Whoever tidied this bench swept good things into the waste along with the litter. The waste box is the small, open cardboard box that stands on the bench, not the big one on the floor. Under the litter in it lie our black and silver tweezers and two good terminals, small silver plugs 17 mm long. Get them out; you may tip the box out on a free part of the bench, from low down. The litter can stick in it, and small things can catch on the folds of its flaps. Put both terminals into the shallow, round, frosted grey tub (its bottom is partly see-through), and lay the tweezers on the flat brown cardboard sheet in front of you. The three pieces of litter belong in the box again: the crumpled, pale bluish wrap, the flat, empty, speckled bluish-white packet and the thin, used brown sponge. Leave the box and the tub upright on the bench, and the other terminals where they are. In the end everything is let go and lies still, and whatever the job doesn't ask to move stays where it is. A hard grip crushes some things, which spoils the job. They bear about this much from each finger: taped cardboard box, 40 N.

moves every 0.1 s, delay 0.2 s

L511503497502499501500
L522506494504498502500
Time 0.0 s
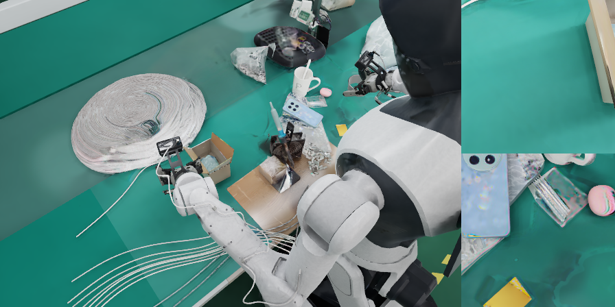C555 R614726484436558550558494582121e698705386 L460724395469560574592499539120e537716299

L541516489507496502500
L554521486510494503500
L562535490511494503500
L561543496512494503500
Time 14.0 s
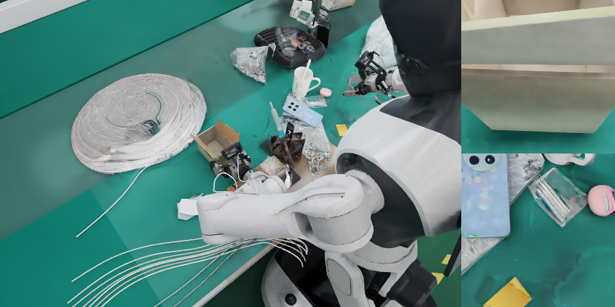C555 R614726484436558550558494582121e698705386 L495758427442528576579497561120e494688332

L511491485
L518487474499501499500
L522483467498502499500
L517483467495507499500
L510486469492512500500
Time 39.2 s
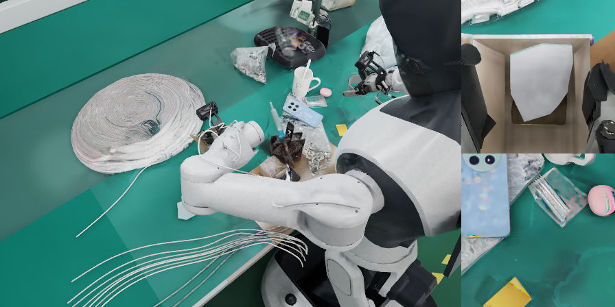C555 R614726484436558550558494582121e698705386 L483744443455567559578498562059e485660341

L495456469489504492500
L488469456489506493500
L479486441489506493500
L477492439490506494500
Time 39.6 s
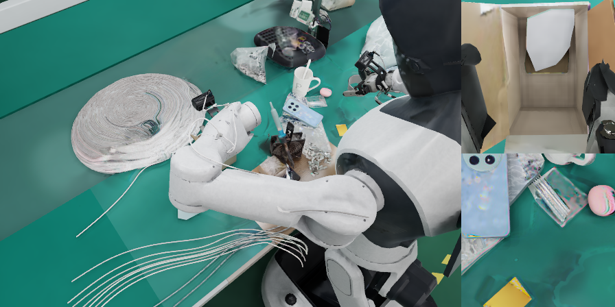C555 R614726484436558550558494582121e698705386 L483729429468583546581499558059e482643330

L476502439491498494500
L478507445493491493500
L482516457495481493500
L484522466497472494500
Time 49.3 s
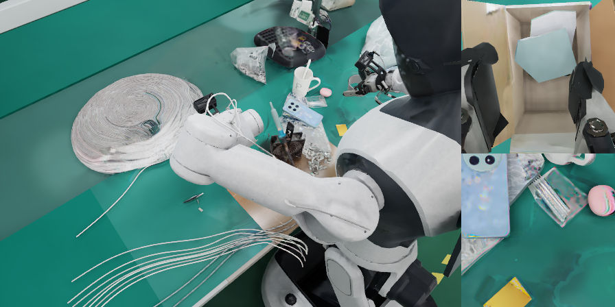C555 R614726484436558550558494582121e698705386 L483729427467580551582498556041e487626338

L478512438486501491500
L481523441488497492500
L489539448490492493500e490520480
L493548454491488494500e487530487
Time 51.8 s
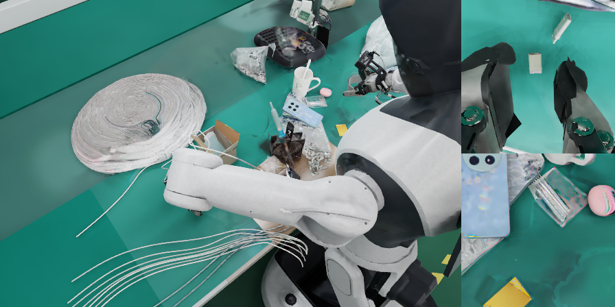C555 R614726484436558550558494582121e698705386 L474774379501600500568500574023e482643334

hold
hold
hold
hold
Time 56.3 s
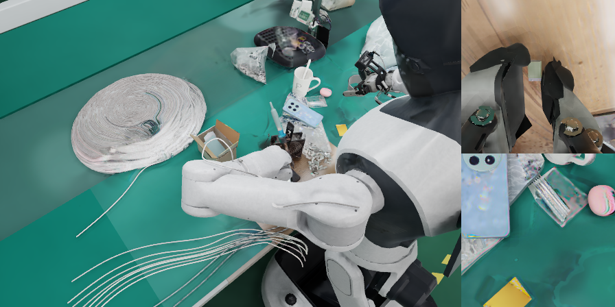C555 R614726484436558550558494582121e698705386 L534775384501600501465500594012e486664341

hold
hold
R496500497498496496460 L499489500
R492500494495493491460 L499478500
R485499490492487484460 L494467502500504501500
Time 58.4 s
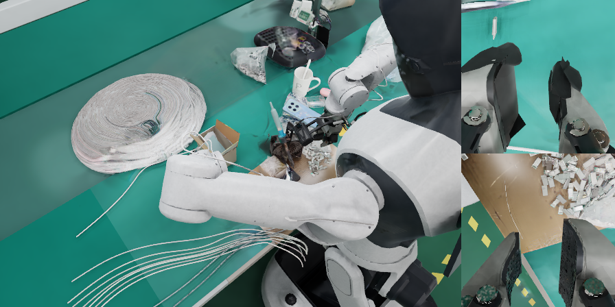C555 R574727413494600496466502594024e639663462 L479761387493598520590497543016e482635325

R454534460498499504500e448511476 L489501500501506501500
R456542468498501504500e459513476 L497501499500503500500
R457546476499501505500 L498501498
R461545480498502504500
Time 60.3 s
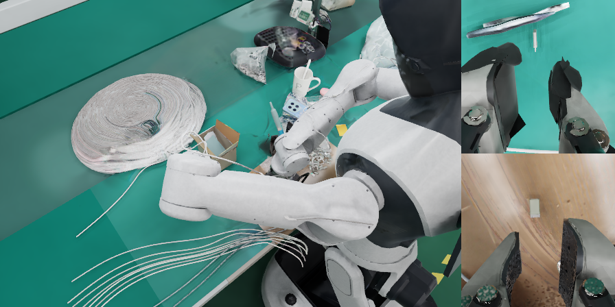C555 R533763385485599493466501594023e600681437 L473763386496599515596499530016e482636328

R501520497503500490500 L501523498491500497500
R500519498502501495500 L500521499495500499500
R502515500 L501515499
R501510499 L501510501e499510500
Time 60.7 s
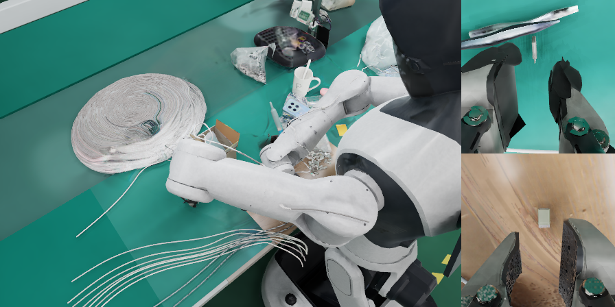C555 R534771384502600499466502594023e593682427 L473772384501600499596500529016e484643339

R500504500 L500504501e499506497
L501503500
L502503498
L502502497
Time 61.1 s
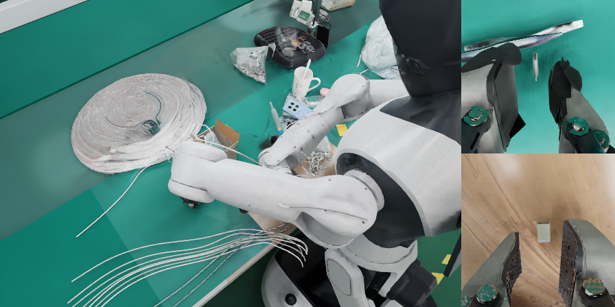C555 R534773384502600499466502594023e593683426 L473774385500600498596500529016e484645340

L502502497
L502502497
L502502497
L502502497
L503500497500494500500
L503497497500488500500
L502499498500488499500
L501502501501490500500
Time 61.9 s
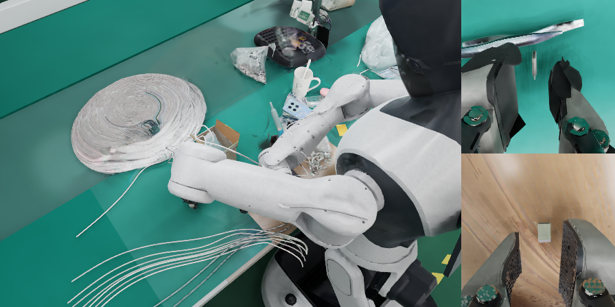C555 R534773384502600499466502594023e593683426 L473774384500600498593501537016e483646339

L500503500501494500500
L501502499
hold
hold
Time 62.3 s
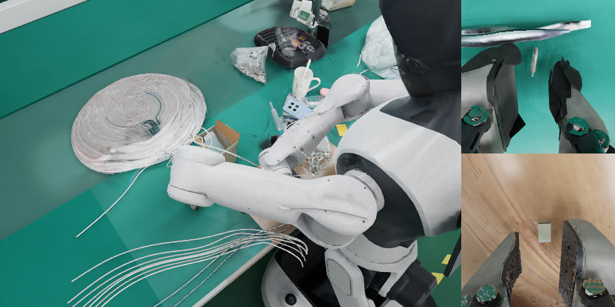C555 R534773384502600499466502594023e593683426 L473775384501600499589500545016e483646338

hold
R500501500
R501502500
R501503500
R501503500
R501504501
R500504501
R500503501
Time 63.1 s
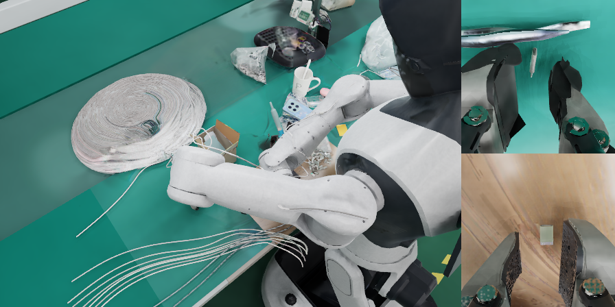C555 R535774383502600499466502594023e593684425 L473775384501600499589500545016e483646338

R500503501
R500503500
R500500500
hold
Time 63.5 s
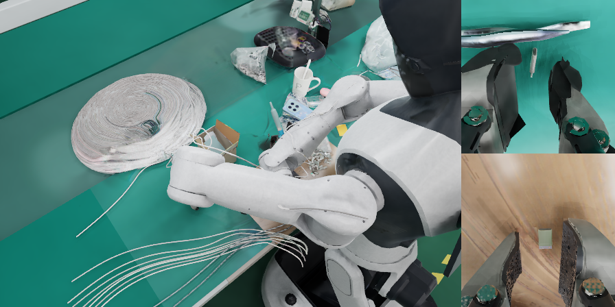C555 R534775384502600499466502594023e593684425 L473775384501600499589500545016e483646338

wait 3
R500501501500500500477 L500500500500500500484
R500502500500500500477 L500500500500500500484
R500502500500500500488 L500500500500500500493
hold
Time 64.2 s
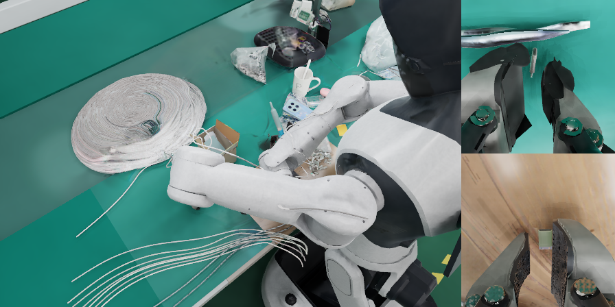C555 R534775384502600499466502594006e593684425 L473775384501600499589500545001e483646338

hold
hold
R501490500 L500491499
R501479500 L501482499
R503459502 L503473498500495501500
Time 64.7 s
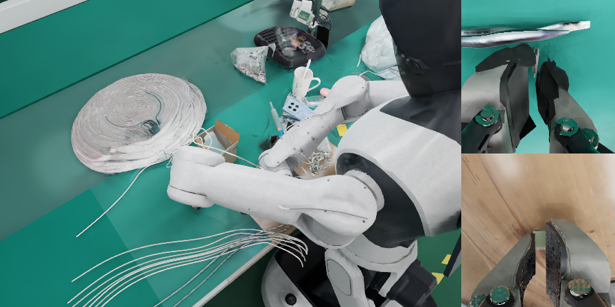C555 R535775383503600499466502594006e593683426 L474774384501600499589499545001e483646337

R506446504 L506469497500491501500
R516441511499499503496 L512475495500486500500
R525442516499498504496 L514482494500482500500
R536449524499497504496e528458544 L514489495500484499500e497501480
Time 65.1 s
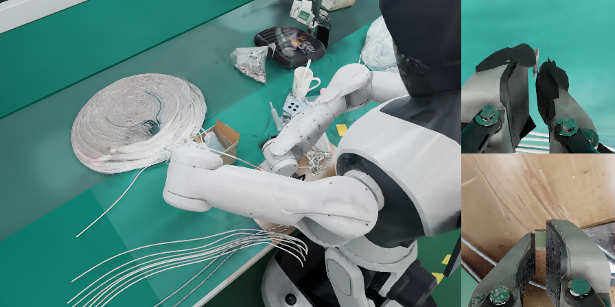C555 R539756385502600498466502594006e596674435 L476764383500600499582500557001e482640331

R541455527499497504496e536457544 L512492497500487500500e497504482
R544462537500499504496 L510496498500491499500
R545467538500501504496 L508498498500495499500
R545473541500503503496 L502499499
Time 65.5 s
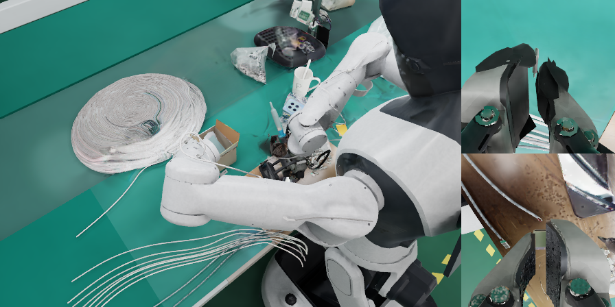C555 R553740393498600497463502593006e607662449 L480760381501600499570500571001e481639325

R545478544500504502496e566471526
R544485548500507501496e571473519
R543490553501508500496
R542495553500510500496
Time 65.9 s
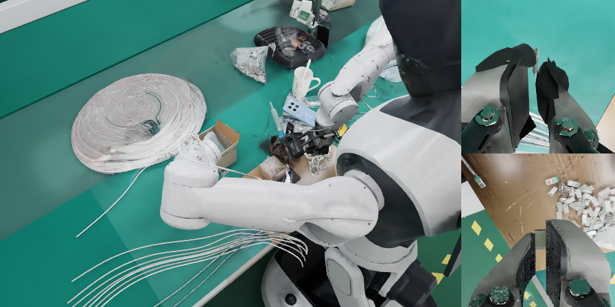C555 R572731410495600496467502594006e632654461 L481760381501600499568500573001e481639324

R541497554500511500496
R540500555501511500496
R539502556501512501496
R538505556500513502496
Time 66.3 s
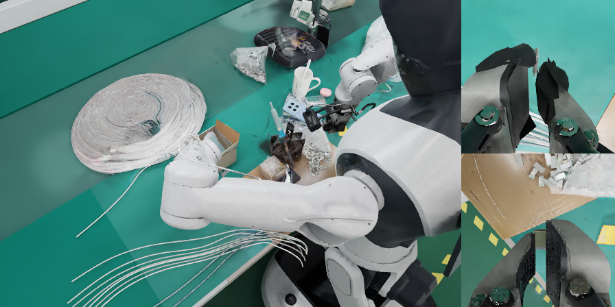C555 R591729434494600497481501598006e665651461 L481760381501600499568500573001e481639324

R536507557500514502496
R535509558501515503496
R534511558501515503496
R533513558501515503496
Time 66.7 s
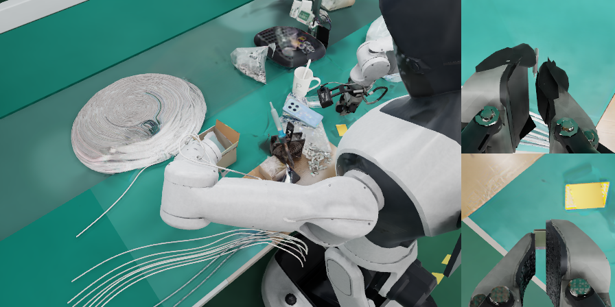C555 R606732456491600499498500600006e688653452 L481760380501600499568500573001e481639324

R532515559501515504496
R532516558501515504496
R533517558501516504496
R533517558501516504496
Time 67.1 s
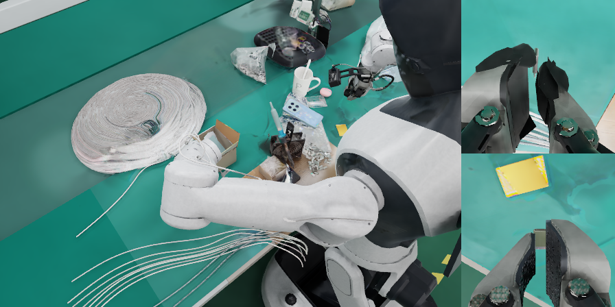C555 R619738479485599503518499598006e697656444 L481760380501600499568500573001e481639324

R533518558501516503496
R532517558501515503496
R531517558501514504496
R530515553501514504496
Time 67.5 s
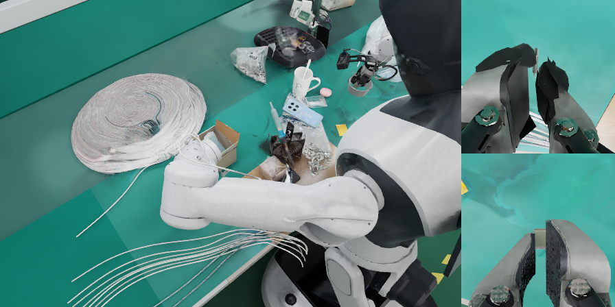C555 R630743499481598508537499593006e699656443 L481760380501600499568500573001e481639324

R528514547501513503496
R521512537501510502496
R517510530500507501496e489509509
R511507520500504501496e492509506
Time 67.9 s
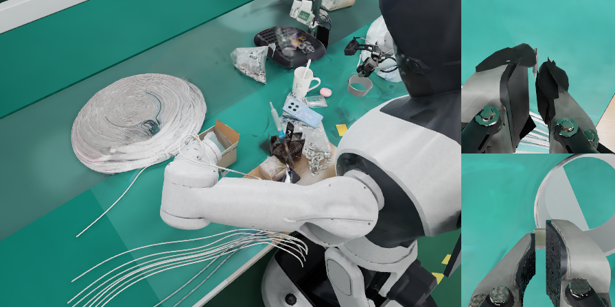C555 R641749519477596514553500585006e695657446 L481760380501600499568500573001e481639324

R507505513500504501496
R502502505
R498499503
R498499501
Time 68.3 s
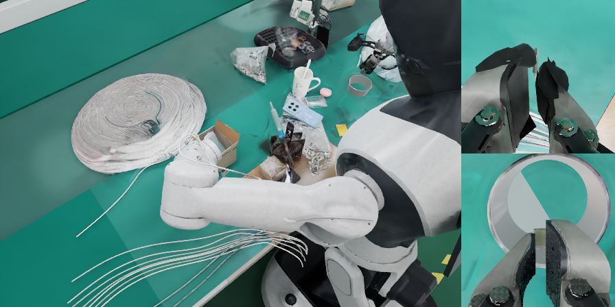C555 R646752526477596515558501581006e692659449 L481760380501600499568500573001e481639324

R498499501
R498498501
R498498501
hold
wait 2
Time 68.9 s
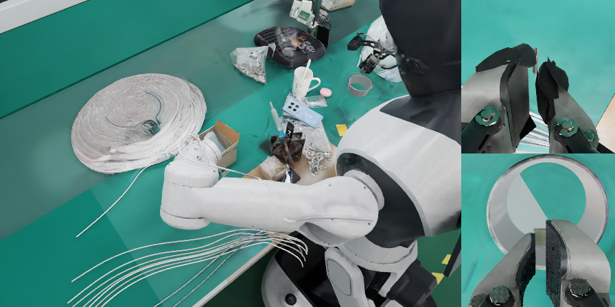C555 R646752526477596515559501581006e690659450 L481760380501600499568500573001e481640324

R502507498497499496496 L510500501500495500500
R503514496494499492496 L520499502500489500500
R504527494492500489496 L538500503501481499500
R506535494491500487496 L549501504501474499500
R505536495493500490496 L560501503500471499500
R503532497496500494496 L563500504500469499500
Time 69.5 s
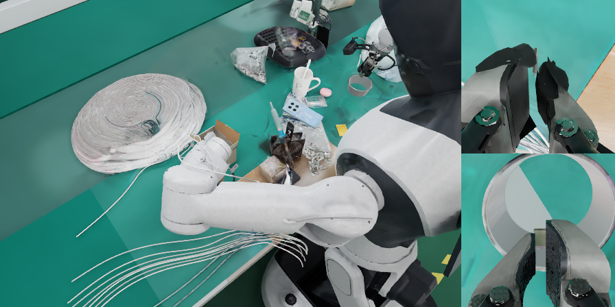C555 R647758525488599507558502581006e685661453 L490760382500600500550500587001e481643322

R504526498498500497496 L565500504500468498500
R503522498498500498496 L567500502499466499500e503514525
R503515499 L567501501498466499500e504510534
R502510499 L562502498497467500500e506513536
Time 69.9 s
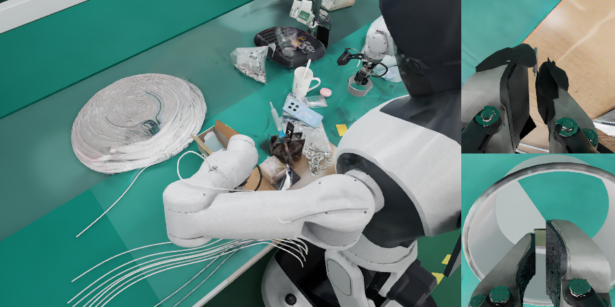C555 R647770524495600501558502581006e675666457 L512760385502600503508497600001e481654324

R502505499 L550511495497475500500
R502503499 L538518499499483500500
R502502499 L523523500499490500500
R501501499 L514526500499495499500
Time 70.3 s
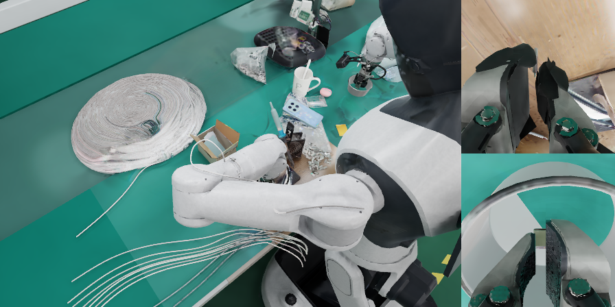C555 R647772524495600501559502581006e673667458 L530762385501600501472499596001e483659333

L505523500500497500500
L503520497
L502513498
L501509498
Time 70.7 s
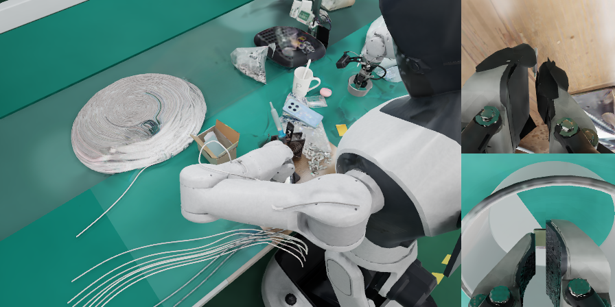C555 R648772524495600501558502581006e673667458 L535771385501600501465499594001e485666338

L500505499
L500503499
hold
hold
